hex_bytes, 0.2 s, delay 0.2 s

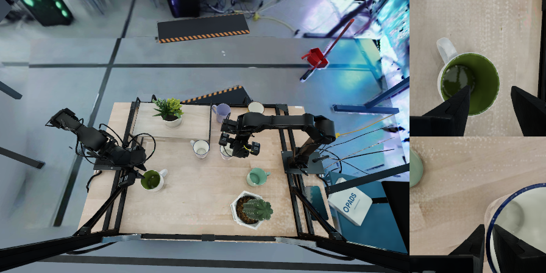R 158 802 276, -9 97 -22, -95 -2 30, 7. L -268 747 156, 46 84 -30, 8 -37 -93, 36. Camera 932, 0 91 41, 100 0 0

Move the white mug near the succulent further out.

7EB7C67B5800800800FFF8028017FD8008008008B2
